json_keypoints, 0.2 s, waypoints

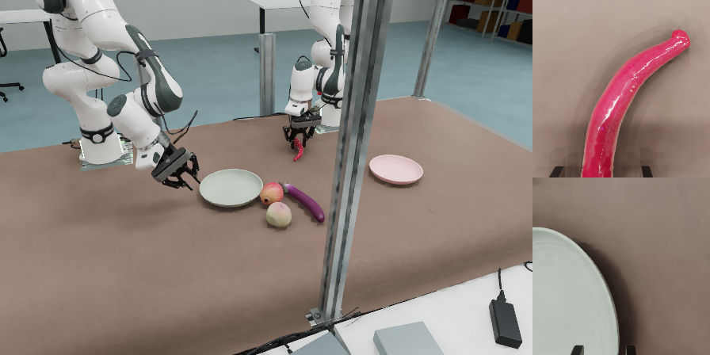R 448 -230 97, -5 50 -86, 15 -85 -51, 30. L 188 261 19, -1 0 -100, -6 -100 0, 51. Camera 1473 -339 775, -79 28 -55, 33 94 0
{"right": {"points": [454.2, -290.0, 200.8, 444.4, -208.1, 110.0, 452.2, -250.9, 84.6]}, "left": {"points": [188.9, 261.3, 139.5, 185.4, 225.2, 19.7, 189.9, 296.4, 19.3]}}

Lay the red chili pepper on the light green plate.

{"right": {"points": [442.6, -299.7, 205.6, 429.6, -221.2, 112.4, 436.5, -264.5, 88.4]}, "left": {"points": [186.5, 263.5, 138.3, 183.0, 228.7, 18.1, 189.3, 299.6, 18.5]}}
